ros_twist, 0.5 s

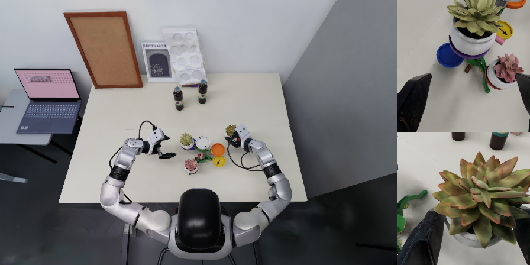R 421 -132 151, 63 60 -50, 69 -73 0, 58. L 321 139 220, 27 -80 -53, -91 -40 14, 81. Camera -9 14 1030, 44 1 -90, 3 -100 1

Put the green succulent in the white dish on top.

right_twist: {linear: {x: -0.053, y: 0.113, z: 0.176}, angular: {x: 0.02, y: -0.03, z: 0.58}}
right_gripper: {position: 0.017}
left_twist: {linear: {x: 0.000, y: 0.000, z: 0.000}, angular: {x: 0.00, y: 0.00, z: 0.00}}
left_gripper: {position: 0.082}
